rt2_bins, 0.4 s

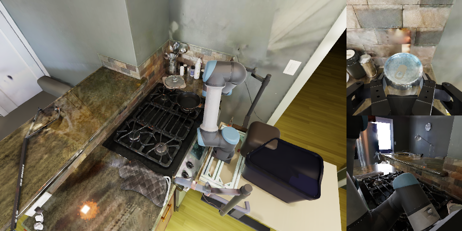R 300 -583 121, -3 -82 -57, -100 3 0, 53. Camera 33 706 1072, 31 -57 -76, -88 -47 0

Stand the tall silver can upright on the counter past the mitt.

0 142 152 166 128 128 157 217
